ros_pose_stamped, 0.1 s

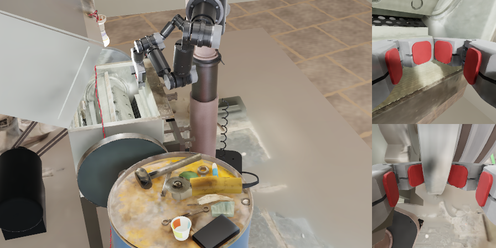R 443 -263 -73, 62 22 -76, 34 -94 0, 14. L 360 -32 28, 15 -58 -80, 32 -74 59, 0. Base. Head 24 60. Camera -98 2079 1378, 7 -79 -61, -100 -9 0
right_pose: {position: {x: 0.4426, y: -0.2633, z: -0.0731}, orientation: {x: -0.923, y: -0.160, z: -0.344, w: 0.061}}
right_gripper: {position: 0.0138}
left_pose: {position: {x: 0.3599, y: -0.0324, z: 0.0282}, orientation: {x: 0.933, y: 0.175, z: 0.019, w: 0.312}}
left_gripper: {position: 0.0000}
base: {forward: 0.0000, left: 0.0000, turn_left: 0.000}
head: {pan: 0.417, tilt: 1.047}

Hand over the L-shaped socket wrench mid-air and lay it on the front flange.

right_pose: {position: {x: 0.4408, y: -0.2643, z: -0.0801}, orientation: {x: -0.923, y: -0.160, z: -0.344, w: 0.061}}
right_gripper: {position: 0.0134}
left_pose: {position: {x: 0.3599, y: -0.0321, z: 0.0282}, orientation: {x: 0.933, y: 0.176, z: 0.020, w: 0.313}}
